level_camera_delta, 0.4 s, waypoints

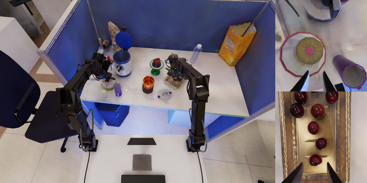R 274 864 648, 23 94 27, 76 0 -65, 40. L -218 784 585, 15 93 33, 91 0 -41, 25. Camera 916, -1 85 52, 100 1 0

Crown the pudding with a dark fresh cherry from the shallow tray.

R500529504500499500478 L500500500500500500499
